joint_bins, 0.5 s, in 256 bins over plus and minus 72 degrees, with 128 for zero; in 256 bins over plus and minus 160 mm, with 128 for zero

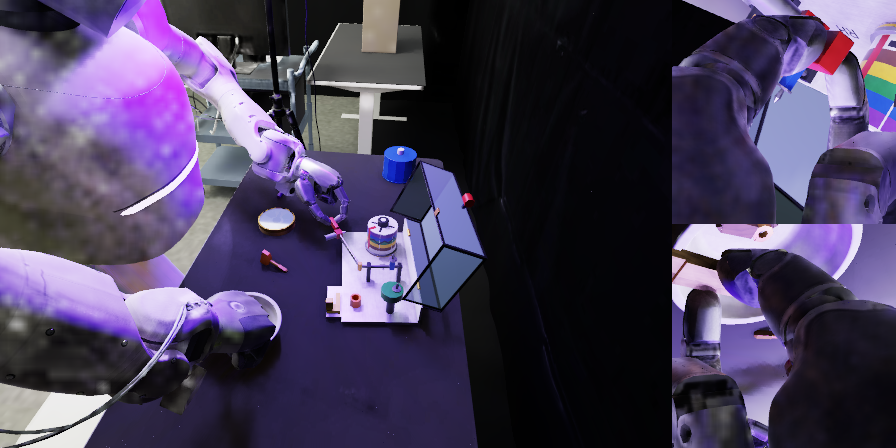R joints 135 -54 -84 115 -92 -24 11, 311 -203 108, -15 22 -96, -85 -53 1, 9, tips -44 -83 191, -42 -102 195, -27 -77 97, -7 -80 92, 12 -87 82. L joints 19 -58 40 107 -100 -22 -22, 412 160 68, 28 -61 -74, 91 42 0, 6, tips -42 84 185, -41 103 190, -27 81 97, -7 82 90, 12 88 79. Camera 516 -567 653, -10 77 -63, 99 13 0

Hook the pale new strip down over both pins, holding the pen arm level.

101 156 168 110 162 132 101 0 128 128 128 128 128 128 128 128 128 128 128 128 128 128 128 128 128 128 128 128 128 128 0 128 128 128 128 128 128 128 128 128 128 128 128 128 128 128
